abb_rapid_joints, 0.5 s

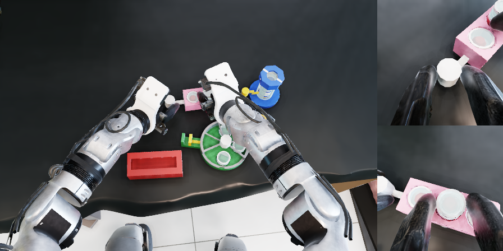R joints -56 -23 54 37 57 27 -5, 418 -22 54, 66 39 -64, 50 -87 -2, 27. L joints -38 23 -36 32 -35 22 -7, 395 66 32, 69 -42 -59, -52 -85 0, 22. Camera 91 -8 723, 35 3 -94, 9 -100 0
T_ROB_R: MoveAbsJ [-55.8,-22.7,54.0,37.3,56.8,27.1,-5.3], vmax, fine, tool0;
T_ROB_R: g_MoveTo 27.3;
T_ROB_L: MoveAbsJ [-38.3,23.3,-35.9,32.1,-34.8,21.9,-7.1], vmax, fine, tool0;
T_ROB_L: g_MoveTo 21.9;

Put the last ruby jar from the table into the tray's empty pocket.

T_ROB_R: MoveAbsJ [-55.0,-22.4,54.3,37.7,56.0,25.1,-5.2], vmax, fine, tool0;
T_ROB_R: g_MoveTo 0.0;
T_ROB_L: MoveAbsJ [-38.3,23.3,-35.9,32.1,-34.8,21.9,-6.9], vmax, fine, tool0;
T_ROB_L: g_MoveTo 0.0;
